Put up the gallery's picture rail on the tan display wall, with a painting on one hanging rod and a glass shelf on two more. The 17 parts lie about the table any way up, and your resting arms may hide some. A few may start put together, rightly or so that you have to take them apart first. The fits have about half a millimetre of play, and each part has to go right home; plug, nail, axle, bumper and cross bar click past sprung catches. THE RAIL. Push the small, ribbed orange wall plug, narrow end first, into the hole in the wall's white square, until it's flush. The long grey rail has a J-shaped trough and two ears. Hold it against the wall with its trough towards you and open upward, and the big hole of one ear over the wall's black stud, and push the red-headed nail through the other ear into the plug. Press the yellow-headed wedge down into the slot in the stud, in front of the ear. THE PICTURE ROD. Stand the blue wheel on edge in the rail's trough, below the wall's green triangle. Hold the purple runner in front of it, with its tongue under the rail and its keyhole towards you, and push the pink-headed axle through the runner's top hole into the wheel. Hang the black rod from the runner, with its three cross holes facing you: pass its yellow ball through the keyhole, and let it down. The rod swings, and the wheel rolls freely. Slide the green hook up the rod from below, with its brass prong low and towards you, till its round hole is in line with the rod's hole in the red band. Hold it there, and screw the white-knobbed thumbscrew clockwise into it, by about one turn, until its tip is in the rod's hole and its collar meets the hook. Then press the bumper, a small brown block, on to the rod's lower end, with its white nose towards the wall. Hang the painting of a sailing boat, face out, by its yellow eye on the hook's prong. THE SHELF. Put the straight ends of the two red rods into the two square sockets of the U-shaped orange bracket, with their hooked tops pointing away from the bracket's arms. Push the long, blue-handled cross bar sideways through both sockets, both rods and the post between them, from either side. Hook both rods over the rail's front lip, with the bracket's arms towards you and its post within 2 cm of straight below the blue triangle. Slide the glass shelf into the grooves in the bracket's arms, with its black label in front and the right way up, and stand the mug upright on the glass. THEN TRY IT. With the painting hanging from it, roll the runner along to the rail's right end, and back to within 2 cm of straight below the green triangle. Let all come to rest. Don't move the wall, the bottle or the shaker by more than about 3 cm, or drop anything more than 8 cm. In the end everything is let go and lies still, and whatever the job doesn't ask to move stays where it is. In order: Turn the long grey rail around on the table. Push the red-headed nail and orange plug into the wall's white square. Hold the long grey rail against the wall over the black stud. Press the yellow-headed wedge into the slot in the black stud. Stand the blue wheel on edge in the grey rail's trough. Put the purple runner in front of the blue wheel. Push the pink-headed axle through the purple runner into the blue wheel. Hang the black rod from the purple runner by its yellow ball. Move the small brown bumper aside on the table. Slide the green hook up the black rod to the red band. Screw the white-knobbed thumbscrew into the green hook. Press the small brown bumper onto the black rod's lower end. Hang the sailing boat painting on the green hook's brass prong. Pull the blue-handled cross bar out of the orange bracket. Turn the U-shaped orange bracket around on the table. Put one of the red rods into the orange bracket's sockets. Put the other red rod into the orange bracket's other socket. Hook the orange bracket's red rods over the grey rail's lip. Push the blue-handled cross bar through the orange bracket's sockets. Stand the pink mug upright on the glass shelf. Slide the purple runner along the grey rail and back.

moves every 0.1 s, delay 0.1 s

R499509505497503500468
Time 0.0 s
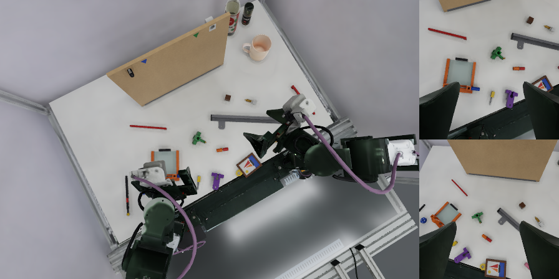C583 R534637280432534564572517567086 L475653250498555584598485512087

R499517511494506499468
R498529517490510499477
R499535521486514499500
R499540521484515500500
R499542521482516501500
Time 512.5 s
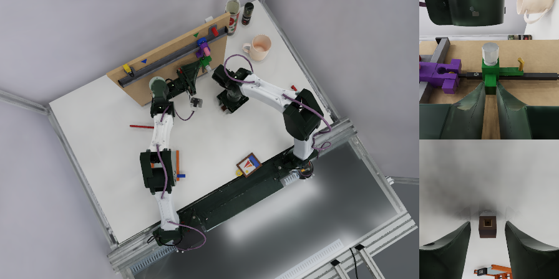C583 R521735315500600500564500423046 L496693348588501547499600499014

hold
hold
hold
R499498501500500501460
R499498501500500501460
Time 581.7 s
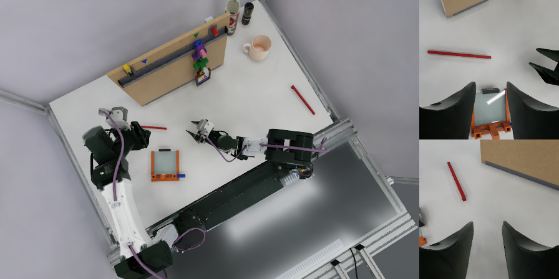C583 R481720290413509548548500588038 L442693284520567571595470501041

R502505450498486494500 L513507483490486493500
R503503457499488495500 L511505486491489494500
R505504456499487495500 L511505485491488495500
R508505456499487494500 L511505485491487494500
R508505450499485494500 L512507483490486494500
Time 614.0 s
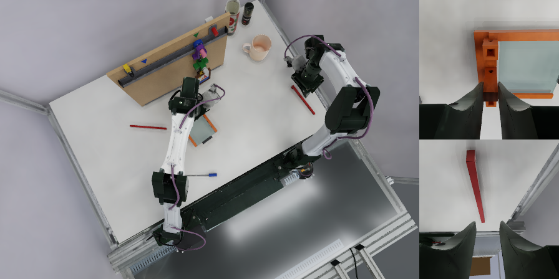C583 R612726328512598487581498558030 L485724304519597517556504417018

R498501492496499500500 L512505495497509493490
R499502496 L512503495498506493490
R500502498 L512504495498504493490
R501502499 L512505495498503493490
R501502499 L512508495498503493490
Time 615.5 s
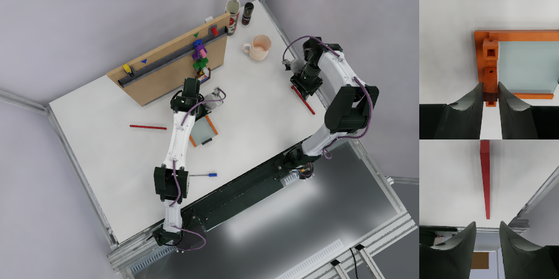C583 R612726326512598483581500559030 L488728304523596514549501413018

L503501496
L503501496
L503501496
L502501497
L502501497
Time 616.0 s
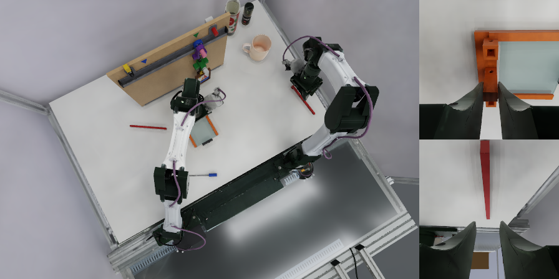C583 R612726326512598483581500559030 L488728303525596514548500412018

L501501497
L501501497
L501501498
L500501498
hold
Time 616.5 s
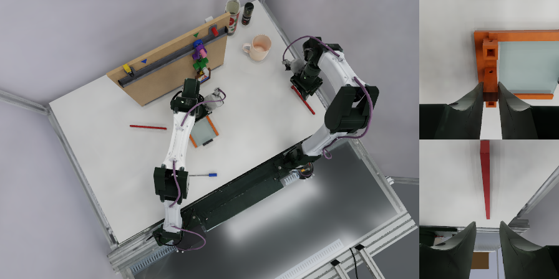C583 R612727326512598483581500559031 L489728303526596514548500412018

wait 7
R501504500 L500501499499500500522
R501508499 L500501499499500500522
R502511498 L500501500500500500521
R502513497 L497499505502500502500
R502513496 L493490507503500503500
R503512497 L492483506503500503500
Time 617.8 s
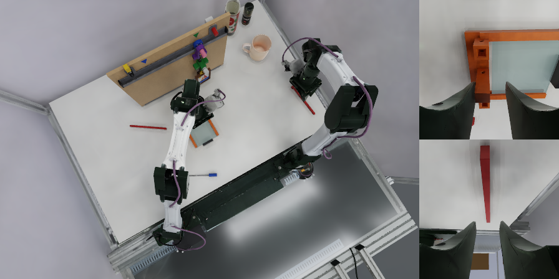C583 R612729326512598483581500559031 L490729301528595510549495413039

R503511497 L490477506503500503500
R503508498 L492478506504500503500
R502506498 L492478506504501503500
R502504498 L491480506504501503500
R502503497 L491477506504501503500
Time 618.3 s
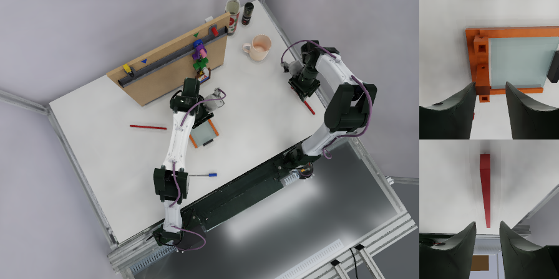C583 R611731326512598484581500559031 L490725300528596509549494413039

R502503497 L491477507504500503500
R502503496 L490478507505500503500
R502502497 L490480507504500503500
R502501498 L489481506504501503500
L489482507505501503500
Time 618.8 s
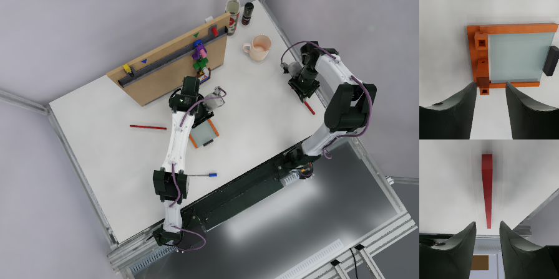C583 R612732325512598483580500559031 L490720300528596509549494413039

L489487507504501503500
L489489507504500503500
L490489509505500503500
L490489510506500502500
L490489511506500502500
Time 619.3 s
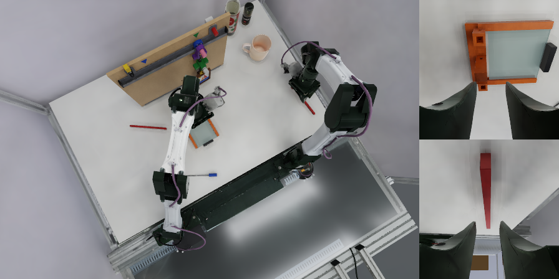C583 R612732325512598483580501559031 L490720299528596508549493413039

L490490510506501502500
L492491509505501502500
L495494506504501502500
L498496504503501502500
L500497502
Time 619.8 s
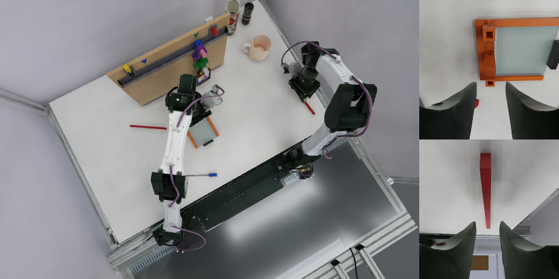C583 R612732325512598483580501559031 L487718301527596511549497413039

L501497502
L502497501
L502497500
L502497500
L502497499
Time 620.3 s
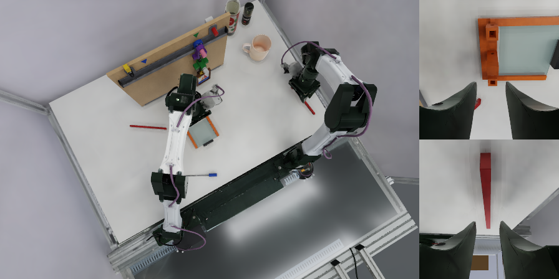C583 R612732325512598483580501559031 L486718302525596512548498412039

L502498499
L502497499
L502498498
L501498498
hold
L500501498
L500503498
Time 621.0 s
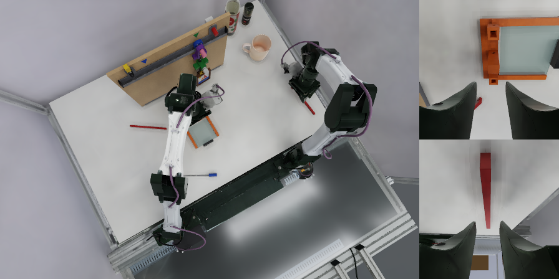C583 R612732325512598483580501559031 L486716302526596514548500412039

L500504498
L500504498
R501502499 L500504498
R501503498 L501503499
R502506497
R503507498
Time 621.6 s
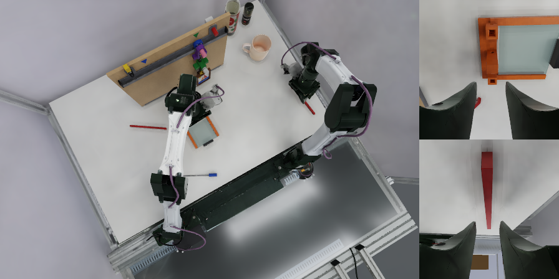C583 R612733324512598482581501559031 L486717302526596513548499412039

R502505500
R502505501
R502506502
R502506502
R502506502
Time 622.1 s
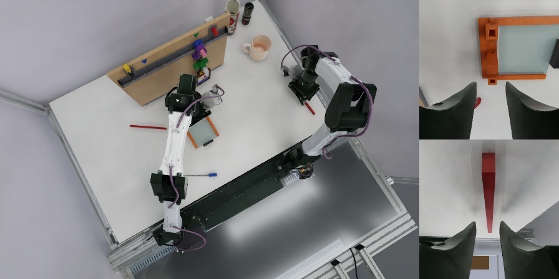C583 R613736322512598482581501559031 L486717302526596513548499412039

R501506502
R501505502
R501503502
R501502503
R501501502
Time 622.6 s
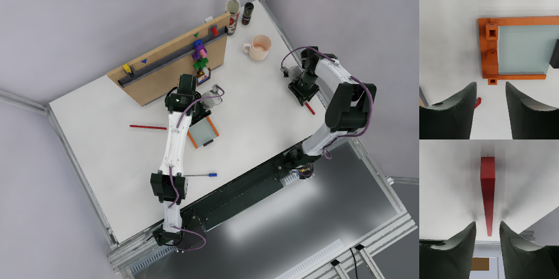C583 R613737322512598483581501559031 L486717302526596513548499412039

R500501502
hold
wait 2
R500501501499500499469
R500501501499500499469
R500500501499500500481
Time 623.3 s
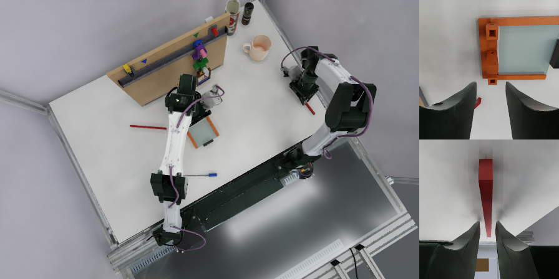C583 R613737323512598483581501559013 L486717302526596513548499412039

R501500501500500500494
R501500501500500500493
R500500501500500500493
R500490501
R500480501
R500471501
R500464499
R500469496
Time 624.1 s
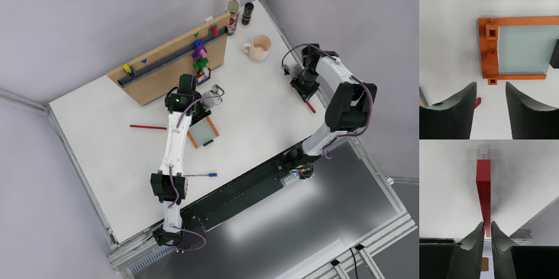C583 R613734324512598483581500559008 L486717302526596513548499412039

R499475494
R499481494
R500484495
R500486497
R500486499
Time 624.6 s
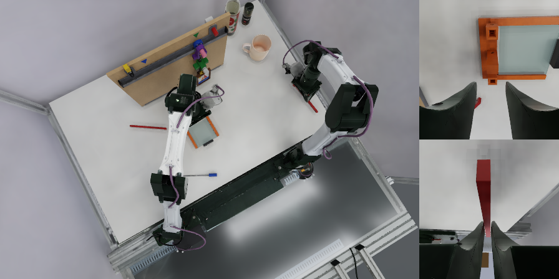C583 R613731324512597481581502559008 L486717302526596513548499412039

R499487499
R500491500
R500497500
hold
R500502500
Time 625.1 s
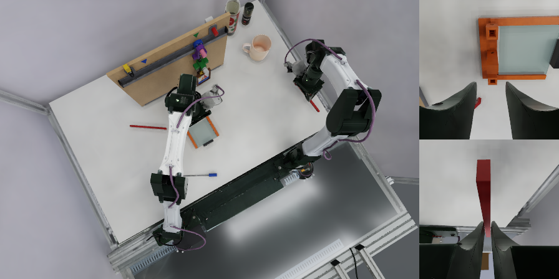C583 R613727323512598483581500559008 L486717302526596513548499412039

R500502500
R500502500
R500502500
R500502500
R500502500
R499502500
R500502500
R500502500
R500502500
R500502500
R498492502 L496490502502498496500
R497482503501499499493 L492481504504497492500
R492476508504498498493 L487468506507495487500
R487474511507498496493 L480455508510493484500
R487479508506498496493 L482455507511493487500
R483483512510498495493 L484443507514494486500
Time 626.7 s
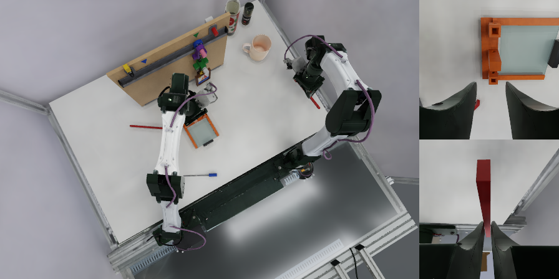C583 R610722327513598487579497562008 L482715303535592516553494416039

R481486516513498494493 L488436505516495485500
R480488519515498494493 L489438503515496485500
R474492523518498495493 L483437503516495484500
R471495527521498495493 L481436501516495484500
R470497529522499496493 L484436499516496484500
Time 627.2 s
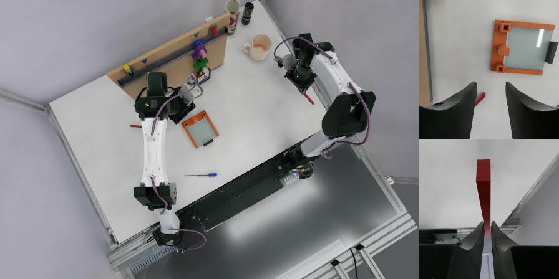C583 R603721331519598497575488565008 L477701305546584528557495418039

R467498527523499497493 L485433497517496485500
R467499525523500498493 L486432495518497486500
R466498525524500499493 L486430493518497486500
R463495524525500500493 L485430491519498486500
R461494524525500502493 L485430489519498487500
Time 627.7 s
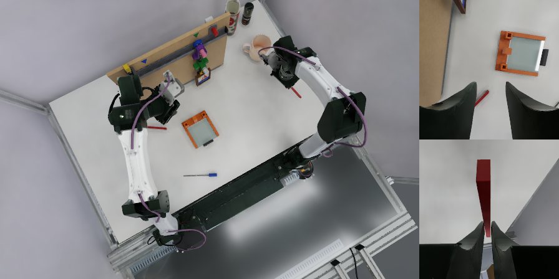C583 R588722338521596519570472565008 L470682304558569544562497422039

R460492523526501503493 L486432486519499487500
R472492520521502503493 L492445489515500490500
R469490518522502504493 L493444486516500491500
R465489517522502506493 L492444484516500491500
R460488515523501506493 L490443480516500491500
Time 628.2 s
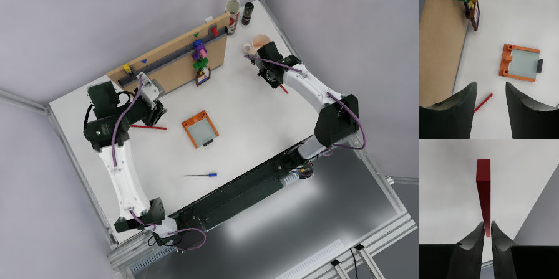C583 R577723342519592535569462562008 L465669302563556553564500423039

R453486514524500509493 L491447477514499493500
R452484513525501510493 L495455477511499495500
R455483512525502511493 L499463477508499496500
R453481510525502513493 L502476477503498499500
R452480508525502515493 L503488475498497501500
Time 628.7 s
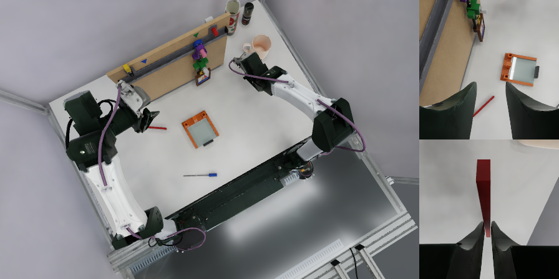C583 R561723343511585552568455558008 L461656297565546560566505425039

R453478506524502516493 L505497474494496502500
R452476503523502517493 L505510472489494505500
R451474501523502519493 L505518471486493508500
R452474500522503519493 L504522471485492510500
R453473496521503521493 L503523470485492511500
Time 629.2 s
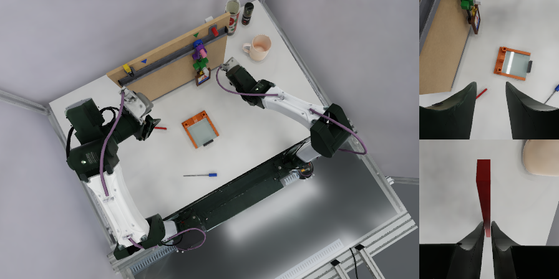C583 R542720340498574568572454553008 L463658290561554558569500427039

R453472494520503522493 L500523468484492512500
R455472493519502522493 L498522468485492512500
R456470490518502524493 L497522466485493513500
R456468487517502525493 L497522464484493514500
R458467486516502525493 L496520464485493514500
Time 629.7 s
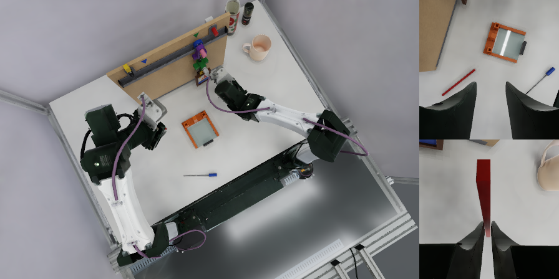C583 R528718334485564576576459550008 L465667282552569551573496431039

R458465483515502527493 L493520469487494514500
R459465481514502528493 L490521473487494514500
R463466481513503527493 L488520478489494513500
R464465478512502528493 L484521488491495511500
R465464476511502529493 L481523496492495510500
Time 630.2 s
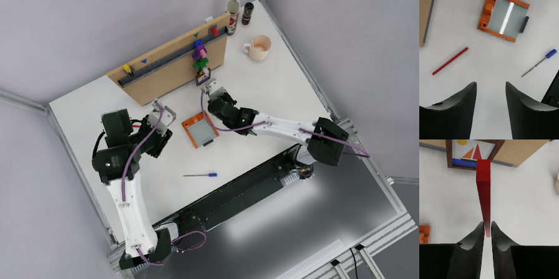C583 R513714325471551581581469549008 L464674275540582542576496435039

R469465476509502529493 L480522502494496509500
R471465476508502529493 L478527514495497507500
R474467478507502528493 L477530522496498505500
R478470480506502526493 L476529525498499504500
R484473487505503522493 L479519518500499504500
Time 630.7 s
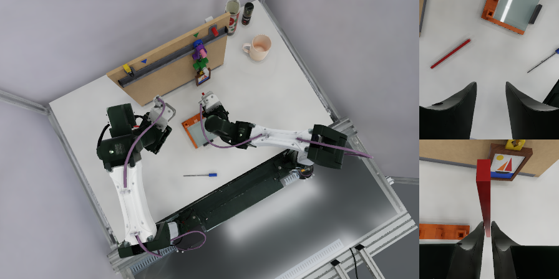C583 R502709313457538582584484551008 L460685279535587534578494437039

R488476491504503520493 L479510516503499505500
R491479494504504518493 L482504514504500505500
R493482494503503516493 L482505514504500505500
R493484493503503515493 L482507514503500504500
R493485494503502514493 L482505512503500504500
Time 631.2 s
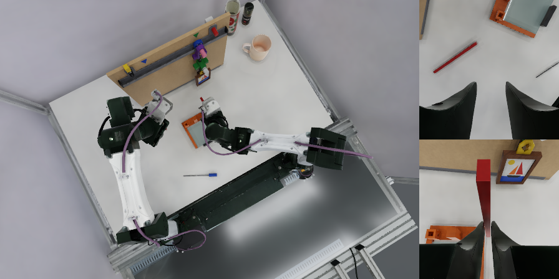C583 R499708310454533583586491551008 L457689284534587535578494438039

R494486496503503513493 L484502510503500504500
R495489497502502512493 L486499507503500504500
R496493498502503511493 L488497505503500504500
R497498498502502509493 L489496503503500504500
R497499498502502509493 L489497502503500504500
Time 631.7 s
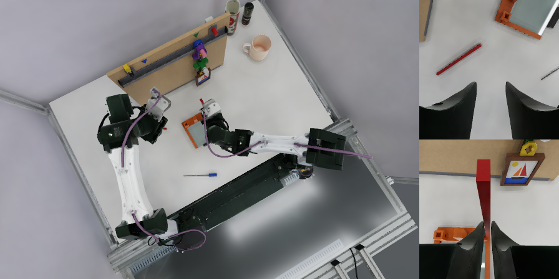C583 R498707309452529583586495551008 L455691286534587535578495438039

R497498498501502508493 L489497502503500504500
R497495499501502508493 L489497502502500504500
R497493499501502508493 L490497501502500503500
R497493499502502508493 L493497500
R497492499502502507493 L496498500
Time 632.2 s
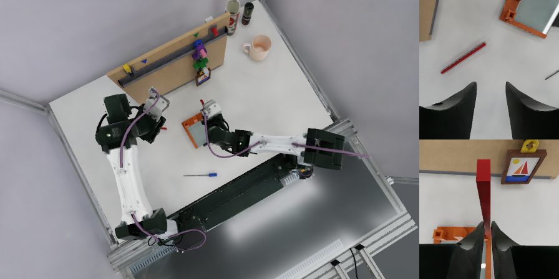C583 R498708308452529583586496551008 L453691286532588536578497438039

R497493499502502507493
R497494500501502505493
R498496500501501504493
hold
hold
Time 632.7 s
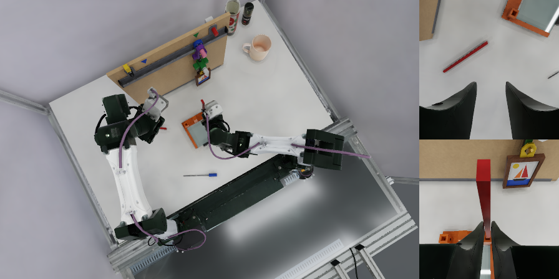C583 R497706308452524584587501549008 L452691286531588537578498437039

hold
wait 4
R500503499
R499505499499499498493
R499506498
R499506498499498499493
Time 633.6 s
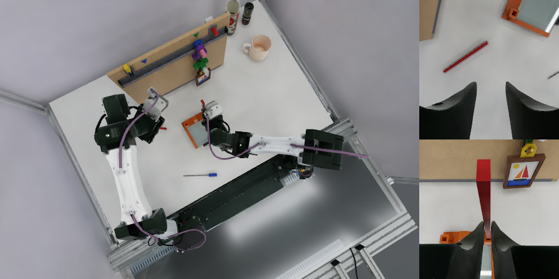C583 R497707308452524584587501549008 L452691287531588537578499437039

R499504498
R499503498
R498501498
R497500498
R497500499
R497500499
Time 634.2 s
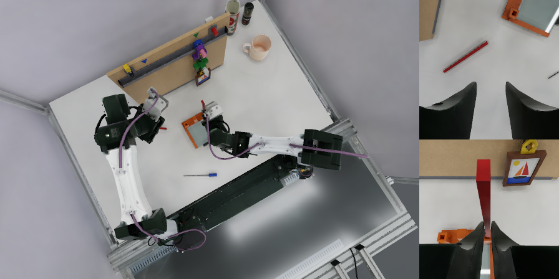C583 R497708308452525584587500550008 L452691287531588537578499437039

hold
hold
hold
hold
hold
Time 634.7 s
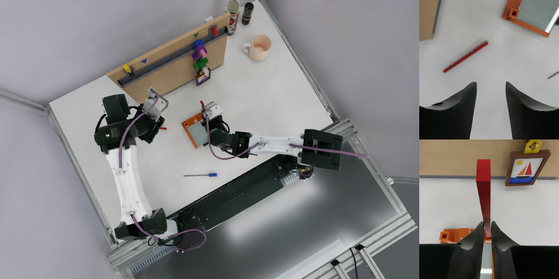C583 R496708307451525583586501551008 L452691287531588537578499437039

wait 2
R501500501
hold
R501501502
R501502502
R501503502
R501504501
R501505500
R502506500
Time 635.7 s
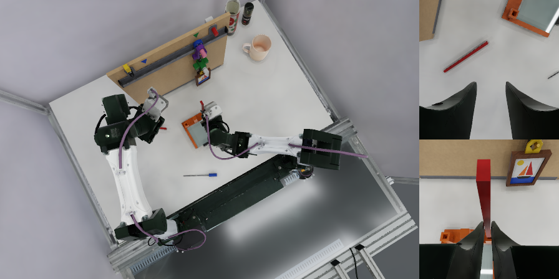C583 R496709307450525583586501551008 L452690286531588537578499437039

R502506501
R502507501
R501507501
R501509501
R502510501
